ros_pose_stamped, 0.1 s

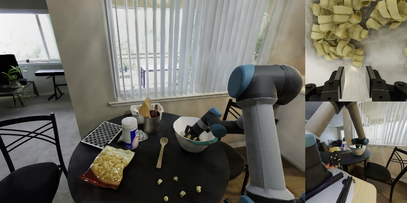R 645 66 65, 27 47 -84, -89 -20 -40, 27. Camera -97 527 744, 88 -25 -41, -27 -96 0
pose: {position: {x: 0.6455, y: 0.0662, z: 0.0650}, orientation: {x: -0.775, y: 0.565, z: 0.033, w: 0.282}}
gripper: {position: 0.0268}

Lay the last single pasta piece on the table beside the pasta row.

pose: {position: {x: 0.6480, y: 0.0744, z: 0.0466}, orientation: {x: -0.744, y: 0.597, z: 0.032, w: 0.297}}
gripper: {position: 0.0270}
